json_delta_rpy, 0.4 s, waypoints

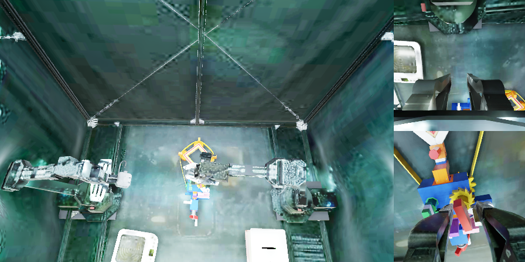R 63 -20 98, 0 0 -100, -20 -98 0, 25. L 3 338 283, 1 -12 -99, 100 -7 1, 21. Camera -226 20 1231, 44 -2 -90, 1 -100 2

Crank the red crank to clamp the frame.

{"right": {"position": {"x": 0.0, "y": 0.0, "z": 40.0}, "rotation": {"roll": 0.2, "pitch": 0.3, "yaw": 0.2}, "grip": 0.50}, "left": {"position": {"x": 0.0, "y": -2.8, "z": -6.1}, "rotation": {"roll": 1.7, "pitch": -0.2, "yaw": -0.2}, "grip": 0.41}}
